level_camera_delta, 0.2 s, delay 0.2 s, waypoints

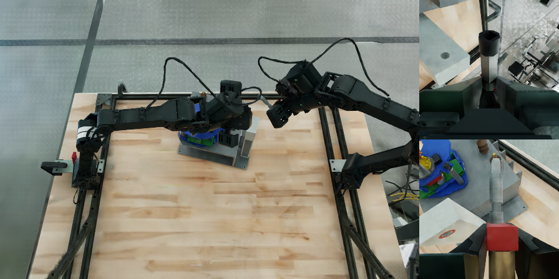R 200 784 481, -52 81 28, 69 19 70, 17. L 95 743 453, 64 56 52, 3 -70 71, 17. Camera 1023, -1 90 43, 100 1 0

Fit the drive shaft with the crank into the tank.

R500500500501500500483 L504552488509501517483
